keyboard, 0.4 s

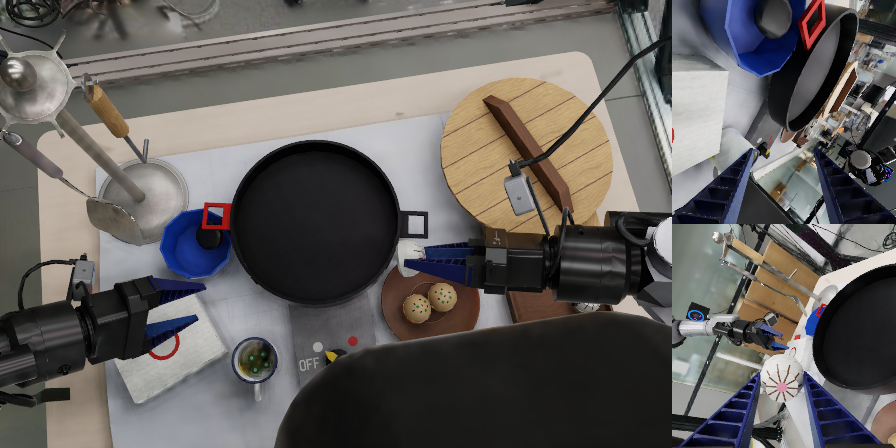R 96 715 158, -97 19 15, 24 84 48, 44. L -195 821 116, 75 56 36, 30 -77 56, 62. Camera 967, 0 96 27, 100 0 0

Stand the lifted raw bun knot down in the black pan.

R> x44 L> d43 r16 w7 k4 q1 l7
